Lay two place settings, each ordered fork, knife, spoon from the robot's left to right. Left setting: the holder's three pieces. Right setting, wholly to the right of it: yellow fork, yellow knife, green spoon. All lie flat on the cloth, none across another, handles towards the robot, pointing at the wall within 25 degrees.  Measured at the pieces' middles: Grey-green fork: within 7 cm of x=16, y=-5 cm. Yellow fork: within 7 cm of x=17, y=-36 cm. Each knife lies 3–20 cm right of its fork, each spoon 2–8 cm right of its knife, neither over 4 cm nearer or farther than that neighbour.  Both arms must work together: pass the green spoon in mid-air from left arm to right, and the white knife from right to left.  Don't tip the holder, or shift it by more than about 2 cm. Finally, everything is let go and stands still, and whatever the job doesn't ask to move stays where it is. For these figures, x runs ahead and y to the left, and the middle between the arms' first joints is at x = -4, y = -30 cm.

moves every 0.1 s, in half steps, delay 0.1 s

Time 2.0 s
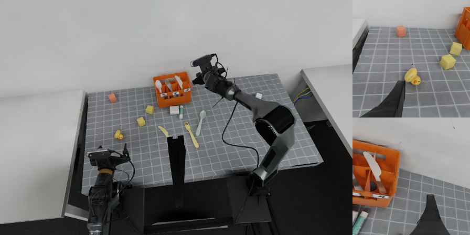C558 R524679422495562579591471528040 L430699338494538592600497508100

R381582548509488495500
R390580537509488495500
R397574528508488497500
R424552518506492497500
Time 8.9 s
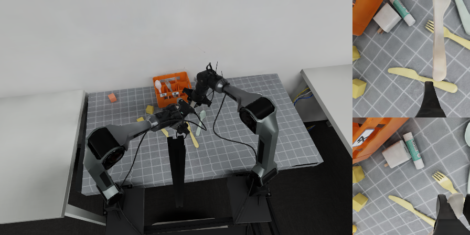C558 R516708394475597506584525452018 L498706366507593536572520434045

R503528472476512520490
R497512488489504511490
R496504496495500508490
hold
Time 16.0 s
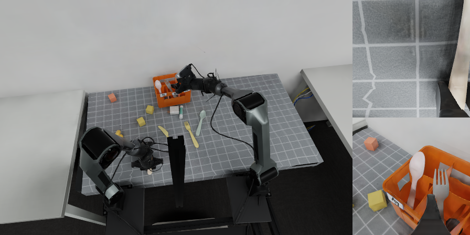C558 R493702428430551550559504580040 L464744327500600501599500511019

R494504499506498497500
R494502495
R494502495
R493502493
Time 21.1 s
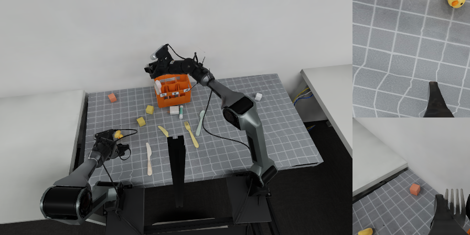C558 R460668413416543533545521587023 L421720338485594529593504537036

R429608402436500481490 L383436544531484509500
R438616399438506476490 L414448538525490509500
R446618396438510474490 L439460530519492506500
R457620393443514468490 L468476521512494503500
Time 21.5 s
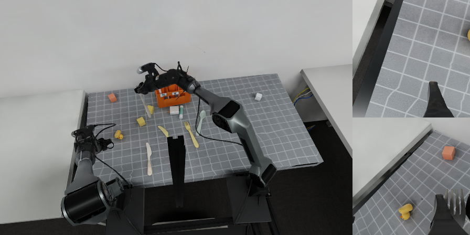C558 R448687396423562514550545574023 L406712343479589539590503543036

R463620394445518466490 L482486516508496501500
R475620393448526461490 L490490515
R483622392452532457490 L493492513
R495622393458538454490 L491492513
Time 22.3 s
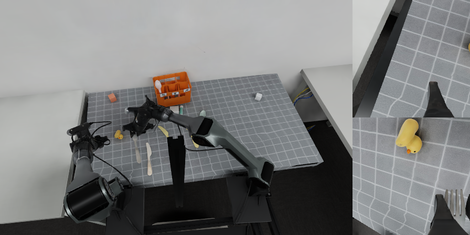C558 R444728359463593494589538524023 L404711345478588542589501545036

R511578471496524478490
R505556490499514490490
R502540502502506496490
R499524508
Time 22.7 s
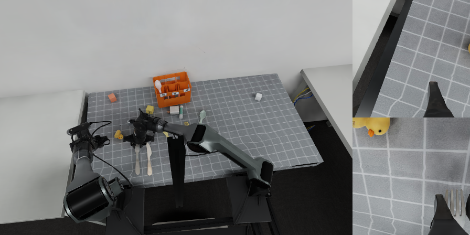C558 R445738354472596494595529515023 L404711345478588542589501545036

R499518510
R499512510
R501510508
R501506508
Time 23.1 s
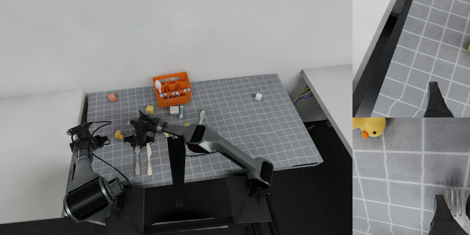C558 R445740355472596494595529514023 L404711345478588542589501545036

R501504508
R501504508
R499504508
R499502508
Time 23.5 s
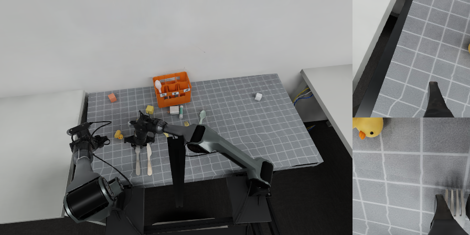C558 R445741355472596495595529515023 L404711345478588542589501545036

R499500506
hold
hold
hold
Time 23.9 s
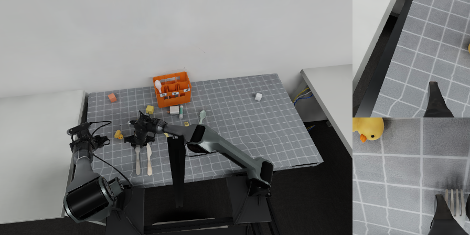C558 R445741355472596496595529515023 L404711345478588542589501545036

R500500500500502500518 L499496512498502502500
R500500500500502500518 L497492526
R500500500500500500513 L500482562499506506500
L503476589499508508500
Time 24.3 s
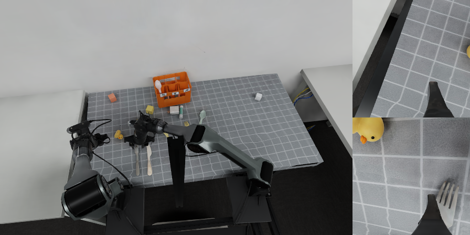C558 R445741356471596496595529514039 L403710349478588542590502544036

R502492500 L512470618501510512500
R502482498 L521468635503510514500
R522466502500498498500 L536472640507510515500
R542450504501496494500 L546476637509510513500
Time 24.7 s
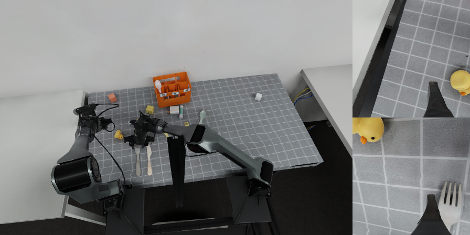C558 R446739355472596496595529514039 L406705372475585545592507538036

R581452510503492490500 L559480629511510511500
R617462520505488486500 L570482626513510511500
R644476529506486484500 L582484619515510510500
R653484534506484482500 L589486614517510510500
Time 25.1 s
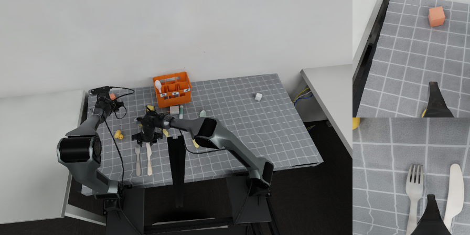C558 R463733357480598495596521519039 L418703395474580554594509532036

R656484532508484483500 L600488603519510508500
R658484530508484483500 L607488597519510506500
R658484528508484485500 L614488588522510504500
R658486528506484484500 L618488582522512502500
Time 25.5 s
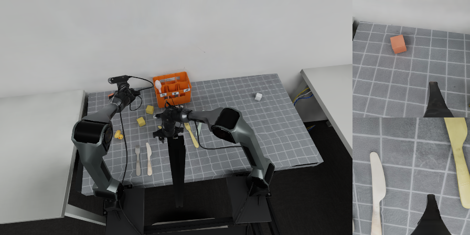C558 R490730361490599497596510528039 L437702413477573565596508526036

R648486527506484484500 L625490571522512500500
R638488526506484484500 L630492565522512498500
R603490518505488488500 L623492553522512496500
R571492513505490492500 L614490544520510498500
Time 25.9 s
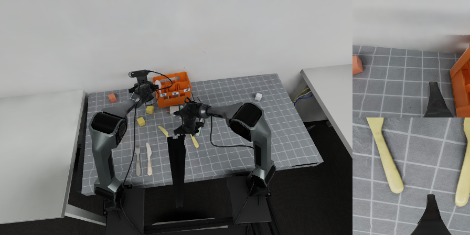C558 R513728365499600499594501535039 L460702425485565575598502518036

R535494508502494496500 L582490528516506500500
R516496504 L556488520512504501500
R506498503 L523488508508500501500
R504498500 L504488504506498503500
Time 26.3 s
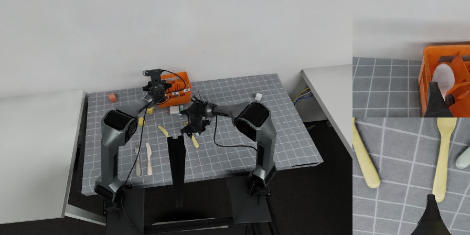C558 R517728366501600500593500537039 L472703429490560579599499513036

R504498500 L496488502
R504498500 L494490499
L494490499
L496490500
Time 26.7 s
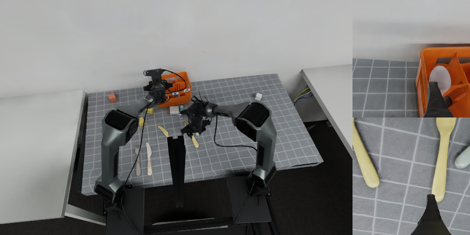C558 R517728366501600500593500537039 L472702429490559580599499514036

L496492500
L498494500
L500494500
L500494500
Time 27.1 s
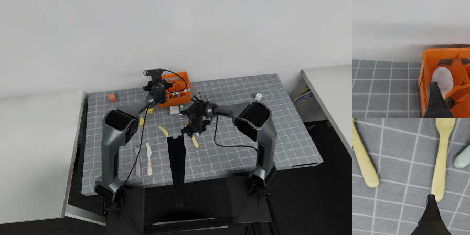C558 R518728366501600500593500537039 L471702429488559580599500515036

L500496500
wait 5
R500508500 L499502508502502500500
R500516500 L499508514504504500500
R500538502 L495520532506504501500
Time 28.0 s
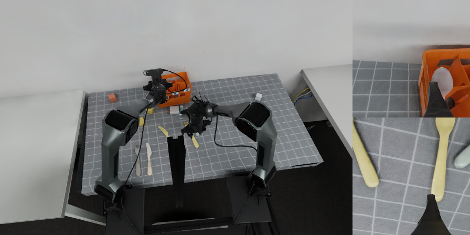C558 R518728366500600500593500537039 L471701430488558581599501514036

R500558504 L493536546508506499500
R500572502496500498500 L493546548504506498500
R500576502 L496546544502506500500
R498564502 L503534532
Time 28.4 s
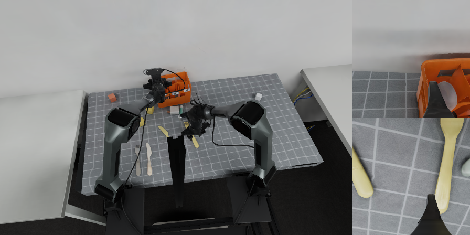C558 R518737366501600499593500538039 L471706437490554584599500511036

R498552500 L508524521
R500534500 L515518514
R500522498 L519516508
R502514498 L524516504
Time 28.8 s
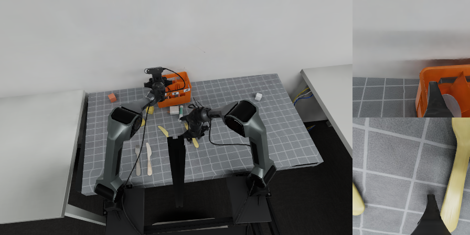C558 R517743367501600499593500538039 L472706440491553585599499511036

R502512498 L524518500
R502510498 L516518500
R502510498 L508520499
R502508498 L500520498496498500510
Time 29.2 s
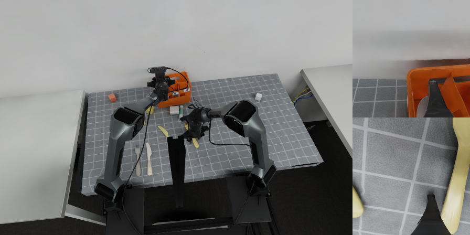C558 R517744367500600499593500538039 L476706441492553585599499510036

R502508498 L494522495496498500511
R500506498498500498461 L493526493496498500506
R500506498498500498461 L491530491
R502506498498500498477 L491532491
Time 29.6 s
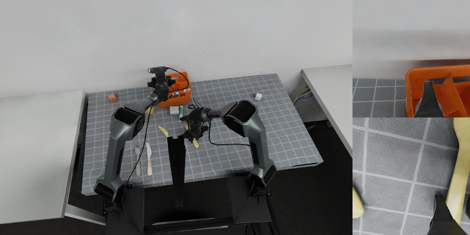C558 R517744367500600499593500538018 L476706441492552585599498510047

R504506496498500498484 L493534489
R502506496498500498484 L493534489494500501500
R502506498498500498484 L493532489494500501500
R502504498 L493532489492500501500
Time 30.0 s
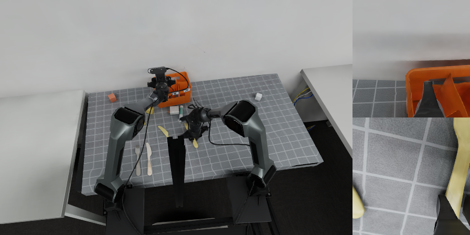C558 R517744367500600499593500538018 L476706441492551586600499510047

R502504498 L493534489492498501500
R502506496 L493532489492498501460
R502506498 L493530491492498501460
R502504498 L499530492494500499468
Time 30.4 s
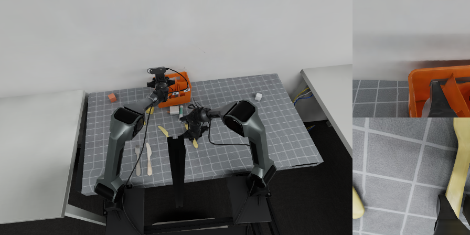C558 R517744367501600499593500538018 L474706440490551585599500511012

R502504498 L507528493494502499488
R502506496 L509526495494502499500
R502506496 L507524495494502499500
R502504498 L507522495
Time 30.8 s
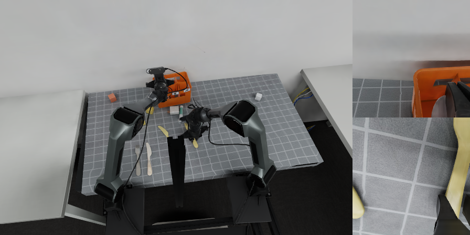C558 R517744367501600499593500538018 L473706440490551585599500512000

R502504498 L507520495
R502504496 L507520495
R502504498 L507518495
R502506498 L507518495
R502506496 L506520497
R502504496 L506518497
R502504498 L507518495
R502504498 L507518495
R502506496 L500512498
R502506496 L489472511508498501500
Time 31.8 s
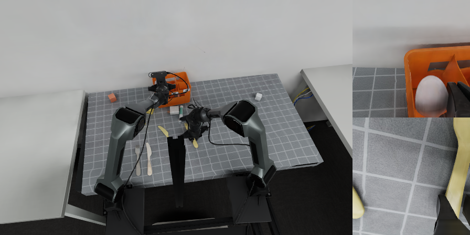C558 R517744367501600499593500538018 L476713438493556582600499509000

R502504498 L489472511506498501500
R502504498 L491476509506498501500
R502504496 L493476507506498501500
R502504496 L495476508
R502506496 L495478508
R502494496 L495476506
R502484496 L495474506
R501462486500504500490 L498466500
R498440476500508500490 L499456492
R490436439500520500490 L494450481
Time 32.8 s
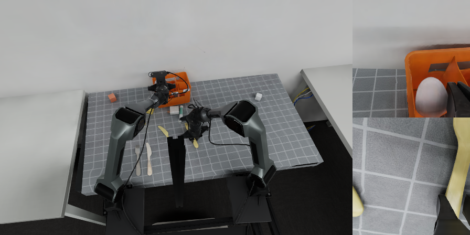C558 R518741366502600498593499536018 L475711438492555583599500510000

R479444407502528502490 L491454471
R477472391500532504490 L481470470500500500540
R479494391500534504490 L475480473500500500540
R482512424502526504490 L476488481500500500534
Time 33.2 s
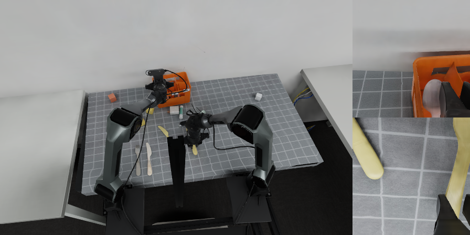C558 R517737350504600497598496522018 L473706434491555583599500511032

R481522454501518506490 L479490490502500498514
R482520480503510508490 L490490495
R487520491501504506490 L500490496
R490512495 L506490497
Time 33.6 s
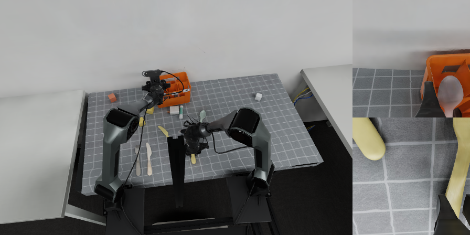C558 R515742345503600498599497514018 L469705433489554583599501513045

R490504495 L508490497
R490498495 L508492497
R492494495 L508492497
R492494495 L506494499
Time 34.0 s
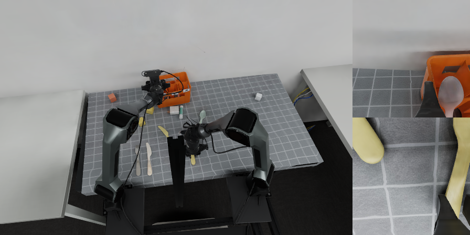C558 R515744345503600498599497513018 L469705433490554583599500512045

R492494495 L504496498
R492494495
R492494495
R494494497
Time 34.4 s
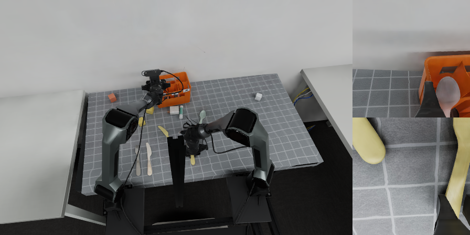C558 R515744344502600498599498513018 L469704433491554584599499511045

R496494498
R498494500
R498494502
R498496502
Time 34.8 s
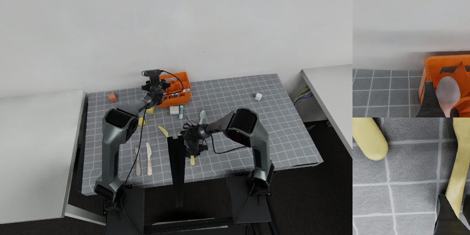C558 R514743344502600499599499514018 L469704433491554584599499511045

hold
hold
hold
R500500502500500500520 L501506510
R500500502500500500520 L500512522
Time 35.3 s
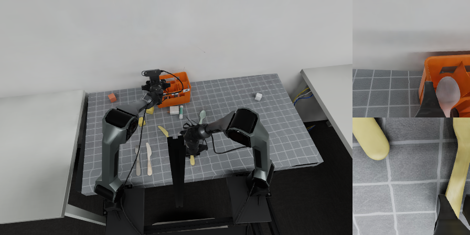C558 R514743344501600499599499514022 L469704433491554584599499511045

R500500502500500500515 L499518534
L496524540
R498490500 L492524535
R498482500 L491520529
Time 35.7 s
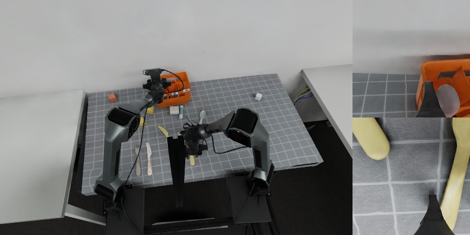C558 R514743344501600499599499514036 L470707438492554584599499510045

R516464506504502500500 L494514519
R533448511506504501500 L497508512
R572444521512506499500 L503506508
R607446533519508496500 L507506509
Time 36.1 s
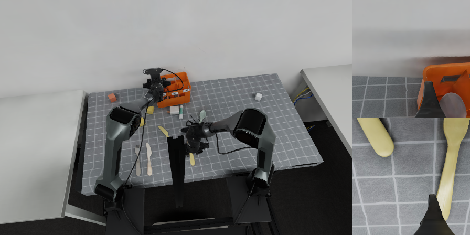C558 R517735346497600502599502513036 L470707439492554584599499510045

R636452544523510494500 L513506509
R646456549525512494500 L517506510
R650458551527512495500 L521506508
R648456551528512497500 L521506508
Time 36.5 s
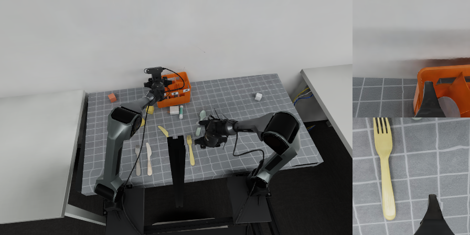C558 R540726353500599515600499506036 L473707441493554584599498510045

R646456551528510497500 L517508508
R644454551528508497500 L516508506
R644454551528506497500 L510510505
R644454551528506497500 L504512502
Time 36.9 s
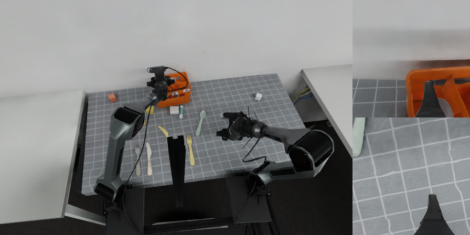C558 R564718361502595531600499497036 L475707442492553584599499510045

R632458546526504497500 L500512502
R621460540524504498500 L498512502
R586470529518502498500 L498512502
R558478522514500497500 L498512502
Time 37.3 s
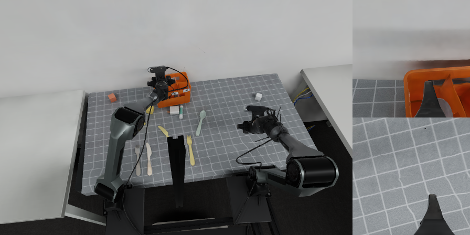C558 R585711367504590543600499493036 L476707442492553584599499510045

R528486517510500499500 L500510500
R515490516508500501500 L500510500
R507492513 L500508500
R505492511 L500508498
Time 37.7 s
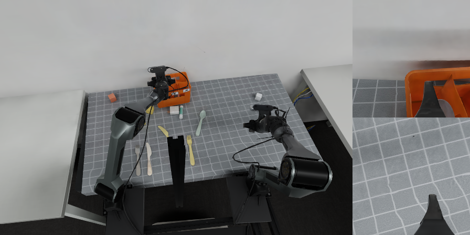C558 R588711368503589545600500493036 L475707442491553584599499511045

R503492508 L500506498
R503492508 L502506498
R503494508 L502506498
R503496506 L502506498
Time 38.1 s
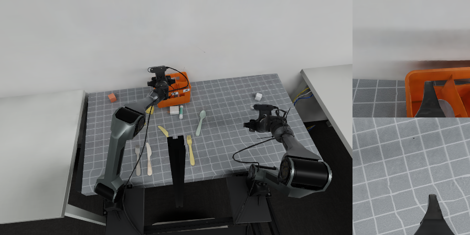C558 R588710369503589546600500493036 L475707442491553584599499511045

R502498504 L502504500
L502504500
L500504500
hold
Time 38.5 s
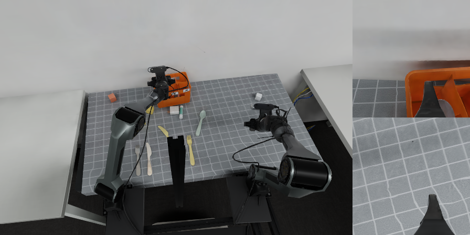C558 R588709369504588547600499493036 L475707442491553584599500511045

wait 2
L496502498
L490504497
L486504495500498500500
L481506492498496498500
L479508492498494500495
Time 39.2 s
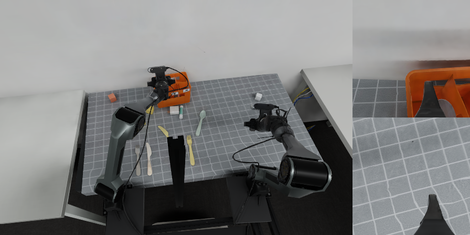C558 R588709369504588547600499493036 L475709441490554584599500512045

L481504492500494500495
L486492497
L488486497506498501500
L490482499506498503500
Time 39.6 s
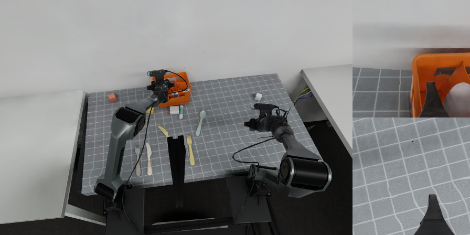C558 R588710369504588547600500493036 L474713439489556582599499514041

L490480499506500503500
L490480499
L492480499
L490480499
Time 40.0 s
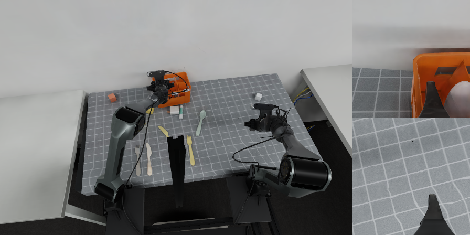C558 R588710369504588547600500493036 L473713439489556582599499514041

L490480499
L492482501
L494482503
L496484504
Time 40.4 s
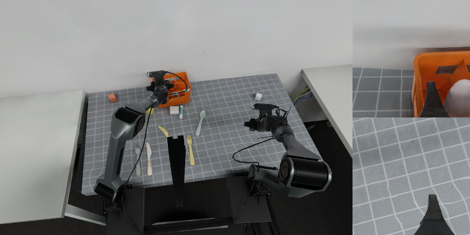C558 R588710369504588547600500493036 L473713439489556582599500513041

L496486504
L498488504
L498494502
L500496502
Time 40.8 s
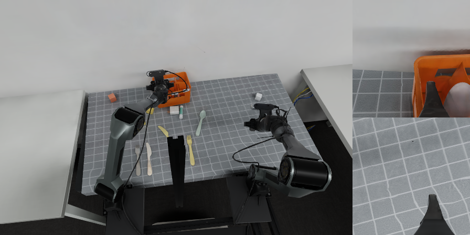C558 R588710369504588547600500493036 L473711439489555583599500513041

hold
L500498502500500500460
L500498502500500500460
L500498502500500500470
